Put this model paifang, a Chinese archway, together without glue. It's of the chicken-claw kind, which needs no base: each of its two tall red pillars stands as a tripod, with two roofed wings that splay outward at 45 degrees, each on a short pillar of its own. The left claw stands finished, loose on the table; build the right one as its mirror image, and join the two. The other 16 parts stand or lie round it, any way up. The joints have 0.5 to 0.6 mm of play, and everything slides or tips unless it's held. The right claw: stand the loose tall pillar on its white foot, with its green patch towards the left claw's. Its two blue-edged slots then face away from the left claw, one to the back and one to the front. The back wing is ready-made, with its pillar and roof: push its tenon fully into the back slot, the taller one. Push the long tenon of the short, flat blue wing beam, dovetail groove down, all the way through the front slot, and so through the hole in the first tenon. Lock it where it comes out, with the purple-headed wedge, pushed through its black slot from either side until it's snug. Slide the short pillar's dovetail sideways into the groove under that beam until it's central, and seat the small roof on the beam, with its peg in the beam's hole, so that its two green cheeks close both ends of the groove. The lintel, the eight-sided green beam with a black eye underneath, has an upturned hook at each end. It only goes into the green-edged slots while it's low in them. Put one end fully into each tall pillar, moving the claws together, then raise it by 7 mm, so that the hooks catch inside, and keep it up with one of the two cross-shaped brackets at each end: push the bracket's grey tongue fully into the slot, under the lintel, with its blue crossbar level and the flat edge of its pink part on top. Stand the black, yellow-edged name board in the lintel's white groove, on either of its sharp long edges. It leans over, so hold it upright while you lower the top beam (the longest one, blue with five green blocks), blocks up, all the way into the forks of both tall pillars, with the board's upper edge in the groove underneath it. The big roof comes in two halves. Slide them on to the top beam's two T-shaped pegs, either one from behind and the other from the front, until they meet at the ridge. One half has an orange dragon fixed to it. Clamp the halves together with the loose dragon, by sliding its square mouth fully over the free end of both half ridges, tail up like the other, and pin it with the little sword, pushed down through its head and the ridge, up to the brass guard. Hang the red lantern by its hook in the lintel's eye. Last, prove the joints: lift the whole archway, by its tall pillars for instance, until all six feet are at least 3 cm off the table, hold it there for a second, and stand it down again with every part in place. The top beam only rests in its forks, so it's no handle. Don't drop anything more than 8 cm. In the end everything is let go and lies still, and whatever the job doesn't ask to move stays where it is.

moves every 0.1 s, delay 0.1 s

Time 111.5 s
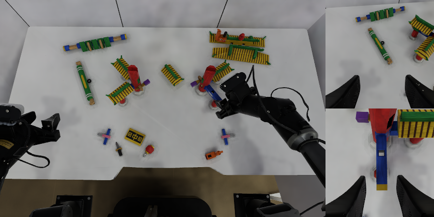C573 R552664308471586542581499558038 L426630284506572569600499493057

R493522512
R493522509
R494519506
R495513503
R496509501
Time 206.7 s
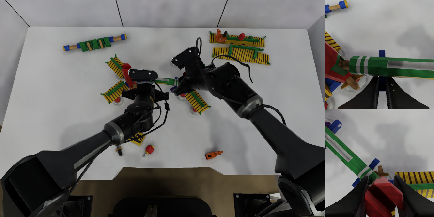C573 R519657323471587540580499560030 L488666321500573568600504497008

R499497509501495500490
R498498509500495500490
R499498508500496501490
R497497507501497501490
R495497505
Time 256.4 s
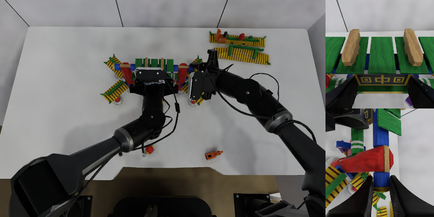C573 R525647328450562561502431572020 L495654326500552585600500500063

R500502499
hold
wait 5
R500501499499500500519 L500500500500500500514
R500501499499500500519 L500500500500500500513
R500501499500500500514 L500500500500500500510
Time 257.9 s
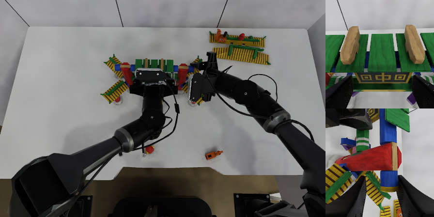C573 R525650327451564560501432573037 L495655326500553585600501500075

R507481492 L502488487
R509479488 L502485482
R512483484 L498485479
R524499485493506503500 L479486478499499501500
R535512487487511507500 L462486477497499501500
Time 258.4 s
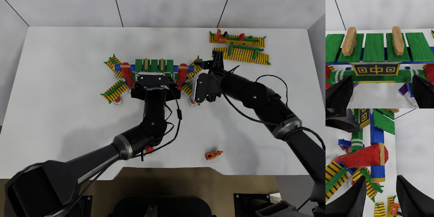C573 R528642324451561562503430572037 L496652321502553585600499498075

R548523501481518513500 L445484474496500501495
R555528512477523518500 L438482471495501501495
R556528524477525522506 L434482469494502501494
R554530531478524524506 L434483468493502500500
R550527538482522524500 L435483467493502500495
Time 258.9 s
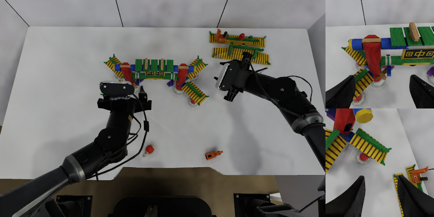C573 R552652330456568558540457581043 L470643307501559581600501498068

R547525542484520525500 L435483467493502501500
R543523546488517524500 L440484468494503501495
R541522548490515524500 L443486469494503501500
R538520551494512523500 L450488473495503500500
R537518553497511522500 L456488475495504500500
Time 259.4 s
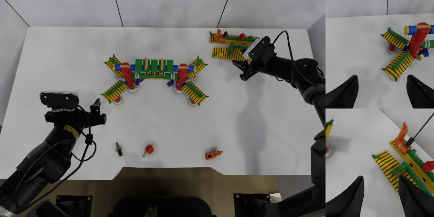C573 R572663351451563560570487570043 L444636294502566575600501497061

R530515550500508518500 L462489478496504500500
R524512546502505515500 L465490479497503500500
R514507536503502511500 L471491482497503500500
R507504528504500508500 L475491485497503500500
R502502515502499505500 L483491489498503500500
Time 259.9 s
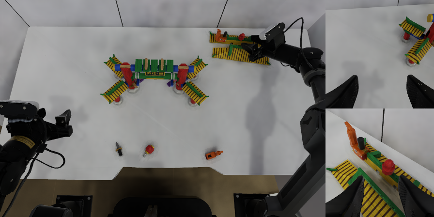C573 R582669370447552567578498563043 L428632286504571570600500495061

R500500506501499503500 L488492491
L495494495
L498495497
L500495499
L500495499
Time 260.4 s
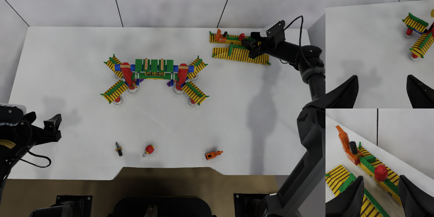C573 R582669372446551567577498563043 L425632284506572569600500492061

L500495500
L500495500
L501497500
hold
hold
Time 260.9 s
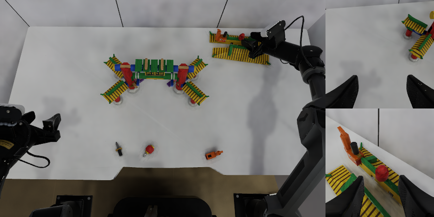C573 R582669372445550567577499564043 L425630284506571570600500492061

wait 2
R497501504
R494503508500501501500
R489507513
R487511516
R487510515
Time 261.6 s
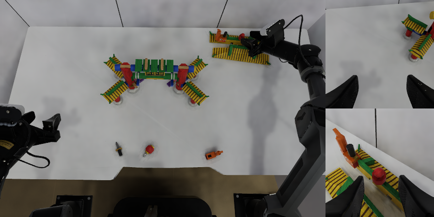C573 R580670375445549567578501563043 L425630284506571570600500492061

R490509511
R494505506
R497503504
R499502503
R500502502
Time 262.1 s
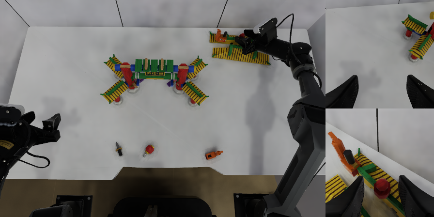C573 R577672378444549567578502563043 L425630284506571570600499492061

R500503501500500497460
R500503501500500497460
R500502501500500498473
R500501501501500498481
R499501500501500499481
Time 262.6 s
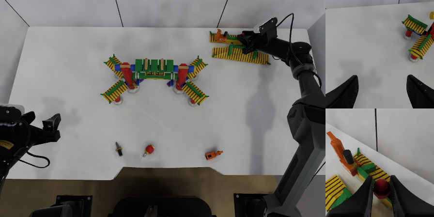C573 R578672378445549567578502563020 L426630284506571570600499492061

R499501500501500499481
hold
hold
hold
hold
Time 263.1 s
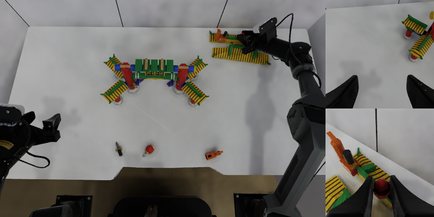C573 R577672378445549568578501563020 L426630284506571570600499492061

hold
hold
R501492499 L505502504500500500495
R501483498 L511505507500500500495
R484478504 L518507514500499500494
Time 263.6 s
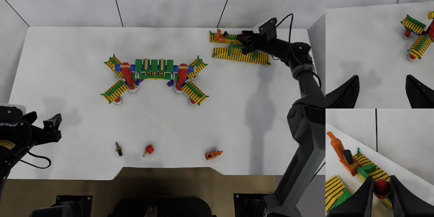C573 R577672378446550568578500562020 L428630284507571570600499491057

R468474511 L522509519
R446464509 L532514527500497500495
R430456503500499503490 L539516532500496500500
R424451494500498504490 L549517539501496499495
R425447488501499505490 L555516543502496499500
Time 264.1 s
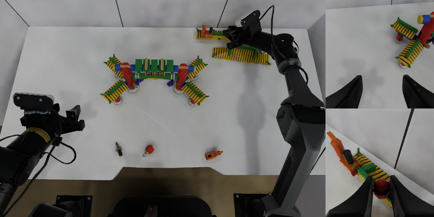C573 R556665379445553565576499565020 L441636294504572569600500494049

R430447482501500505490 L560517546502496499500
R433448478501500505490 L561518546502496499500
R436450472500500504490 L556516542502496499500
R437450468500500504490 L550515537501497499500
R439450464500501504490 L537512528
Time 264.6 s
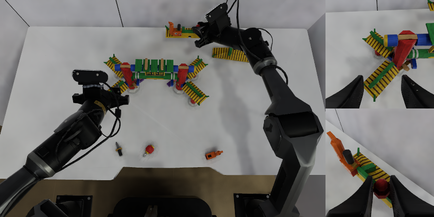C573 R528652370443553563574500567020 L464643311501571570600500498047

R441451461500501505490 L527510521
R445452456500501505490 L513507512
R448452453500501505490 L504505506
R457456454500502504490 L499504502
R464459457501502504490 L498503501
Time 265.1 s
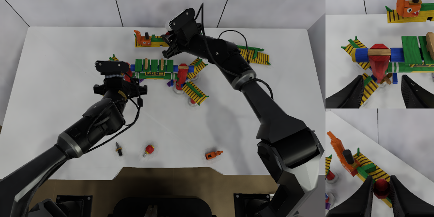C573 R500637349441554560571500570020 L473646318502571571600498499047

R478467465501502504490 L497503501
R489472472501503505490 L497503501
R499477482501503505490 L498503500
R503480489501504505490 L499502500
R504481496502503505490
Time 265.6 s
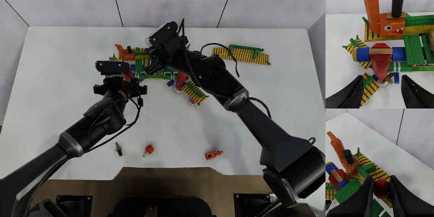C573 R493633336440554559571501571020 L473646318500571570600500500047

R504481500502503505490
R503481502502503504490
R503481502502503504490
R502480502502503505490
R503480502502502505490
